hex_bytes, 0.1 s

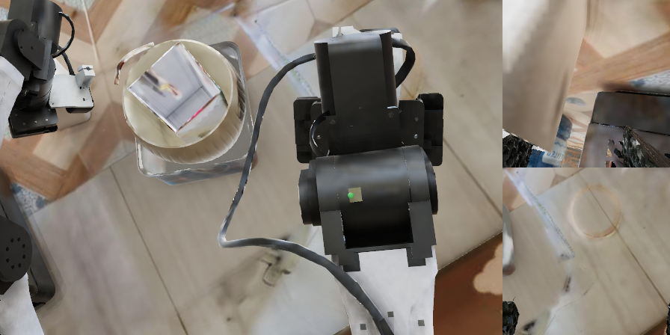R 10 564 228, 4 83 56, 100 -1 -7, 93. L -531 736 349, -60 80 2, 26 22 -94, 62. Camera 861, -20 93 30, 98 20 0

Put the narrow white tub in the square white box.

8008008008008008000007FA8007FC80080080057A
